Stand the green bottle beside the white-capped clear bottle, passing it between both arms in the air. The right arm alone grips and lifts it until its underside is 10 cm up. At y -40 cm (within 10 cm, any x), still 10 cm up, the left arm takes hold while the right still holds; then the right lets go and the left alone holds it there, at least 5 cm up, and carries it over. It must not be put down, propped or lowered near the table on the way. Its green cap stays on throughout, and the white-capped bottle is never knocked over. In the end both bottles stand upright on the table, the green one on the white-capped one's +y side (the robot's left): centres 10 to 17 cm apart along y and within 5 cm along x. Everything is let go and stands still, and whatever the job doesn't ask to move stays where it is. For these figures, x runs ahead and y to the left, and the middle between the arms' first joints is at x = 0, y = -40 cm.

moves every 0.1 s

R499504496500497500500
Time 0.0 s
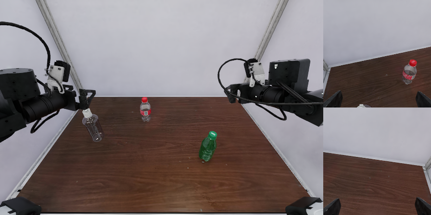C539 R575569366487537592599495516094 L425564359523523595597504475093

R498509492500495500500
R497518484500490500500
R496518478502485501500
R496516473505482502500
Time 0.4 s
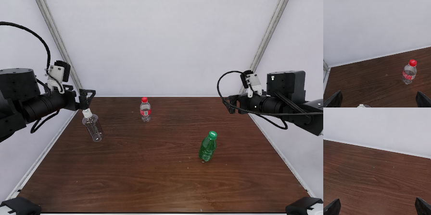C539 R574580361479543588597496525094 L425564359523523595597504475093

R494514472507479503500
R491509477507480503500
R489511477507478503500
R487512477507477503500
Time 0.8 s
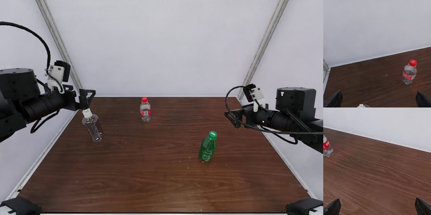C539 R574589353464543583591499540094 L425564359523523595597504475093

R489512478507479502500
R488514476507478502500
R488514475508477502500
R489513478508478502500
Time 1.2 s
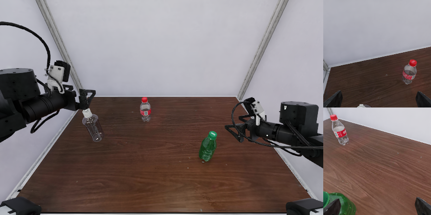C539 R573599346449542575583502556094 L425564359523523595597504475093

R489516476507477502500
R488517475508476502500
R489515476508478502500
R489519474507477502500
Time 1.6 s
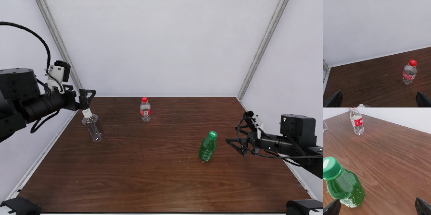C539 R571608339436541564572504569094 L425564359523523595597504475093

R488516476508477502500
R490516477508477502500
R492511484506483502500
R493508486506485502500
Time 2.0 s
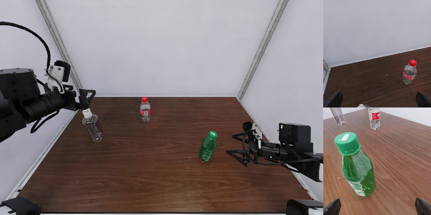C539 R569614333425539554560504580094 L425564359523523595597504475093

R493506487506486502500
R494509487505487502500
R495510488503489502500
R496507489503490502500
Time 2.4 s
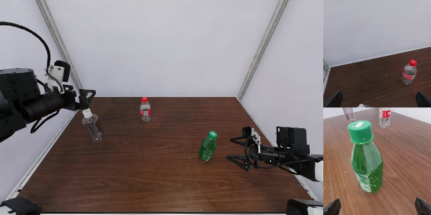C539 R568618330420538547552503585094 L425564359523523595597504475093

R497502492504492502500
R497502493503493502500
R497504492502493502500
R497506491501493502500
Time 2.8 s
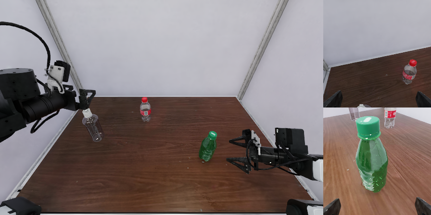C539 R568619329418537544548501588094 L425564359523523595597504475093

R498507491501493502500
R498504492501495502500
R498502493500496502500
R498500494500497502500
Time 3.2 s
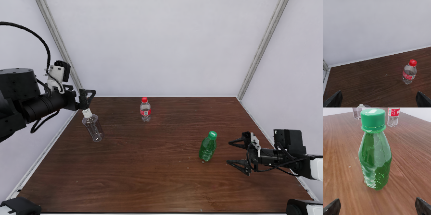C539 R568621328417537542545500589094 L425564359523523595597504475093

R498498495500497503500
R498498495499497503500
R498498495499497503500
R498499495499498503500
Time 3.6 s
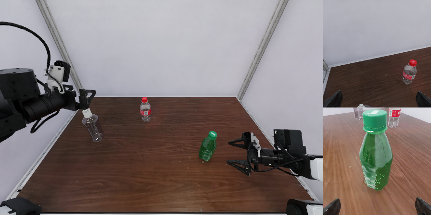C539 R567621328417536542544499590094 L425564359523523595597504475093

R499499495499498503500
R499499495498498503500
R499499496499498503500
R498499496499498503500
R498499496498498502500
R498499496498498502500
R498499496499498502500
R499499496499498502500
R499499496499498502500
R495501500499497503500
R492504503499496504500
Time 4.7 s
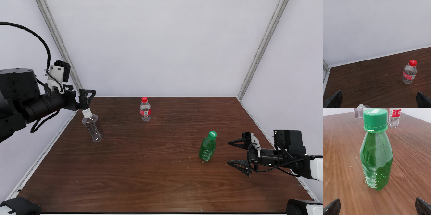C539 R567621328417536541544499590094 L425564359523523595597504475093

R485510509500493507500
R480512513502490509500
R473512514504487512500
R471507515508486514500
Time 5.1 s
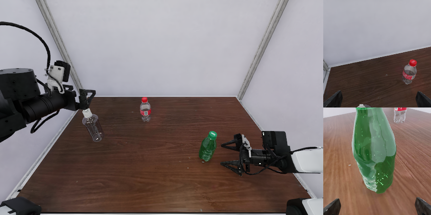C539 R563630331412534533537507593094 L425564359523523595597504475093

R477497512510489512500
R479493511511491511500
R480489509511492510500
R479493507508491509500
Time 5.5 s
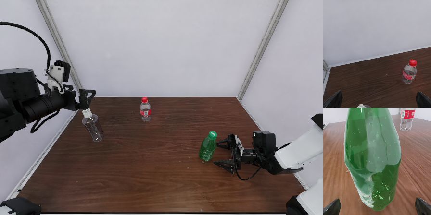C539 R557632334407525528530504595094 L425564359523523595597504475093

R484494504505493507500
R486491505506495506500
R488490507506496505500
R487493506504496504500
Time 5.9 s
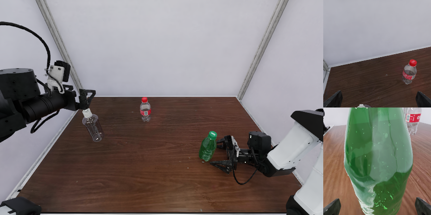C539 R553633334405521525526503596094 L425564359523523595597504475093

R488496506503497504500
R489495507503498503500
R489497508503498502500
R489497508502499502500
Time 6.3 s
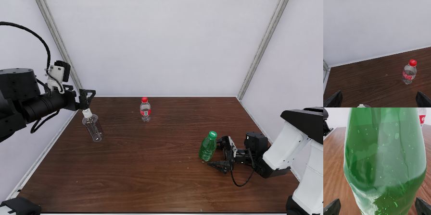C539 R550633334405519523524503597094 L425564359523523595597504475093

R492496509503500501495
R495498507501501501495
R498497507502501501491
R498497507501501501491
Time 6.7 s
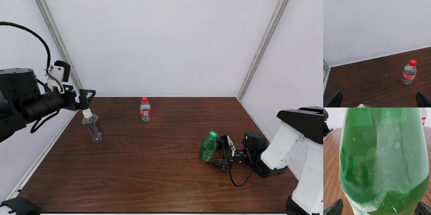C539 R549633335404518523523502597086 L425564359523523595597504475093

R498498506501500500491
R498498505501500500491
R498498505501500500491
R498499505500500500491
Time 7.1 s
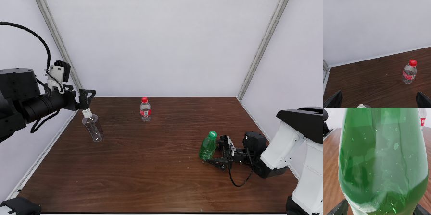C539 R549633335404518523523502597073 L425564359523523595597504475093

R498499505500500500491
R499499505501500500491
R499499505501500500491
R498499505501500500491
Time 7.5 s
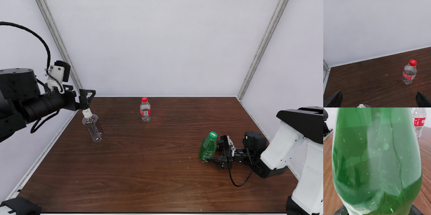C539 R549633335404518523523502597063 L425564359523523595597504475093

R498499505500500500491
R498499505500500500491
R498499505501500500491
R498499505501500500491
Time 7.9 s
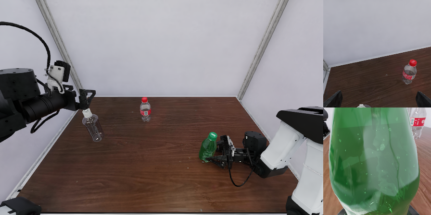C539 R549633335404518523523502597055 L425564359523523595597504475093

R498499505501500500491
R498498505501500500491
R498498505501500500495
R499499504500500500495
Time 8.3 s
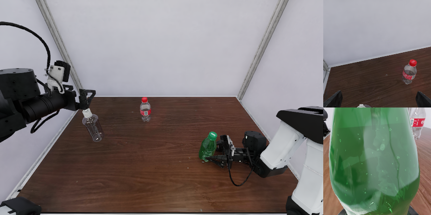C539 R549633335404518523524501597054 L425564359523523595597504475093

R499499503500500500495
R499499503500500500506
R499499503
R499499503
R499499503
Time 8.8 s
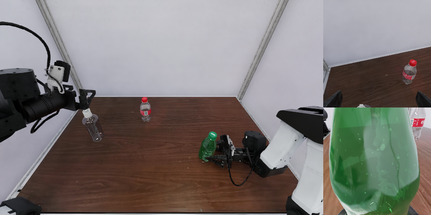C539 R549633335404518523524501597054 L425564359523523595597504475093

R499499503
hold
hold
hold
hold
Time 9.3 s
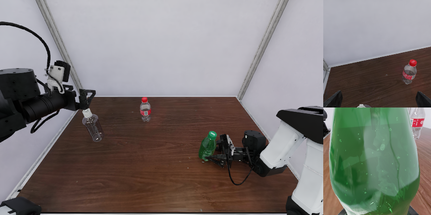C539 R549633336404518523524501597054 L425564359523523595597504475093

R499492501 L504500499500502500500
R499485500 L508501498500505500500
R497470500 L514502496499509500500
R495456501 L520503495499513500500
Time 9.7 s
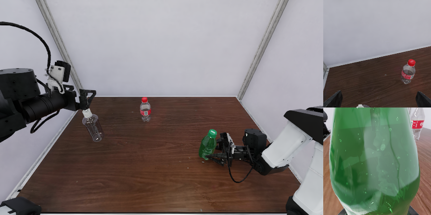C539 R548630336404518523524502597054 L426564358524523594596504474093

R495462501 L520503495499513501500
R490466502498499500500 L523504494499515501500
R486472501494498499500 L526504493499516501500
R481469502493498499500 L530504491499518501500
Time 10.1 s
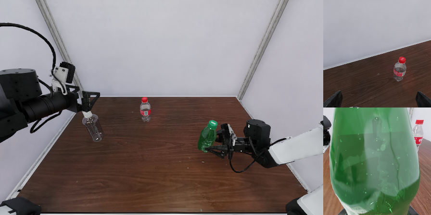C539 R544616337404517521521498598054 L432565357536524590593503463093

R486473502496499499500 L525503492499515501500
R481475503496499499500 L526503492499516501500
R476481504495498499500 L526502491499517501500
R467478506495497499500 L530502490499519501500
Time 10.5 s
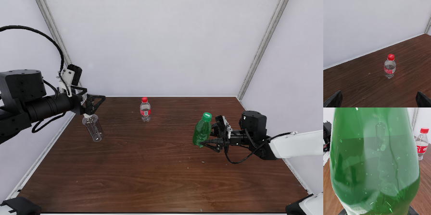C539 R537608338403517517517499599054 L438567356546526585587503451093

R475479506 L526500491500516501500
R473484508498499500500 L526498490501517501500
R471489509497499499500 L527496490501518500500
R461488510498497499500 L529496490501519500500
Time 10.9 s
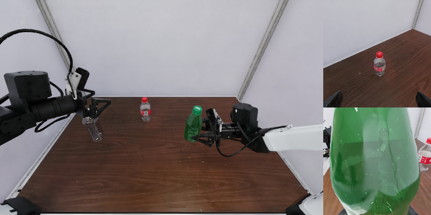C539 R529603339402517514514499599054 L443570355555529578581502442093

R468492509 L525495491502516500500
R469496510498499499500 L526492490503517499500
R468499511497499499500 L527488490503518499500
R459497512498498499500 L530489490503520499500
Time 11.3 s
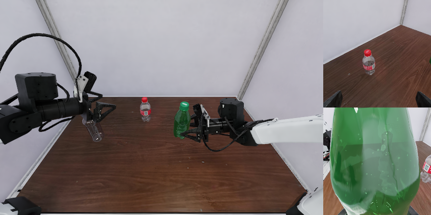C539 R516600342402518508508500600054 L450573353566532568572501431093

R467497510 L526487492504517499500
R468498510499499500500 L529489489504519498500
R467500511499500500500 L532488487504521498500
R470500511 L530487489504520498500
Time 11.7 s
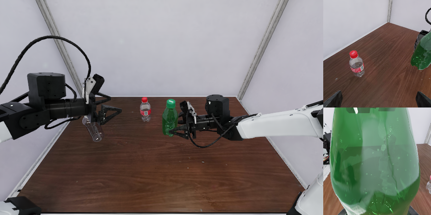C539 R505599344402518505505500600054 L457576351575534557561499421093

R472501509499500500500 L534488489504523498500
R478501507 L537488487504525497500
R485499509 L531487488504521497500
R491500507 L531489487504521497500
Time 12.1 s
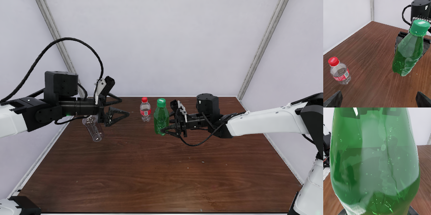C539 R498599345402519504504500600054 L466578349583535543547497412093

R497501505 L527488487504520497500
R499500504 L528486488504520497500
R499500504 L522487490504516497500
R499500504 L518489489503515497500
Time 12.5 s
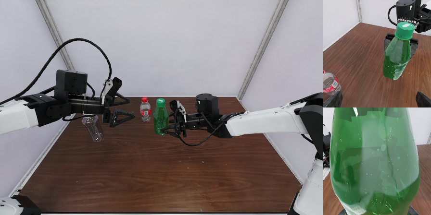C539 R498599345402519504504501600054 L472578348588534532535497406093

R499500504 L515490489503513497500
R499500504 L516489490503513497500
R499500504 L516490490502513498500
R499499504 L514489491502511498500
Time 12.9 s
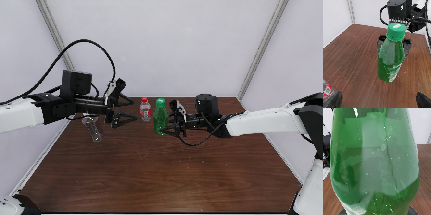C539 R498599345402519504505501600054 L476579347591534525527497404093

R499499503 L513489491502511498500
R500498502 L513491490501511498500
R500498502 L512492490501510498500
R500498501 L509492491501509498500
